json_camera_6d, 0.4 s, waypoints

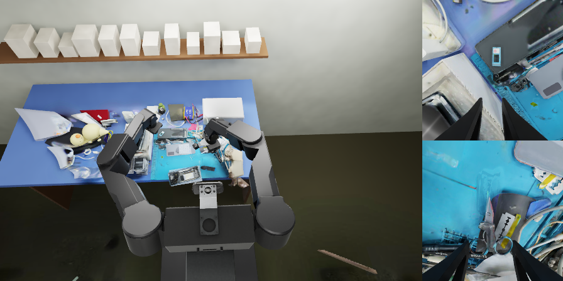R 0 44 1448, -2 52 85, -43 -78 46, 50. L -311 -52 1414, -2 40 92, 83 52 -21, 24. Camera 1287, 1 -52 -85
{"right": {"position": [0.000, 0.044, 1.448], "rotation": [-0.904, 0.358, -0.234, -0.427, -0.776, 0.464], "gripper": 0.050}, "left": {"position": [-0.311, -0.052, 1.414], "rotation": [0.556, -0.760, 0.338, 0.831, 0.515, -0.209], "gripper": 0.024}}

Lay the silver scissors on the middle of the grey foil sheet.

{"right": {"position": [-0.001, 0.042, 1.448], "rotation": [-0.905, 0.356, -0.233, -0.425, -0.779, 0.461], "gripper": 0.061}, "left": {"position": [-0.311, -0.052, 1.414], "rotation": [0.556, -0.759, 0.338, 0.831, 0.516, -0.209], "gripper": 0.023}}
